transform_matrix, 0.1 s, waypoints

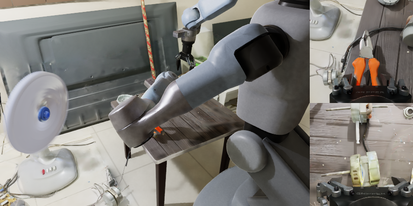R 575 -205 572, 0 10 -100, 99 -16 -2, 103. L 482 142 456, 44 0 -90, -1 -100 0, 64. Camera -285 779 1196, 63 -57 -53, -67 -74 0
right matrix: 0.162 0.987 0.001 0.575 0.982 -0.161 0.100 -0.205 0.098 -0.015 -0.995 0.572; gripper: 0.103
left matrix: 0.900 -0.005 0.435 0.482 -0.006 -1.000 0.001 0.142 0.435 -0.003 -0.900 0.456; gripper: 0.064

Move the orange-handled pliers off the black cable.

right matrix: 0.164 0.986 0.002 0.575 0.982 -0.163 0.100 -0.205 0.099 -0.014 -0.995 0.572
left matrix: 0.902 -0.049 0.429 0.432 -0.042 -0.999 -0.025 0.143 0.430 0.004 -0.903 0.456; gripper: 0.023
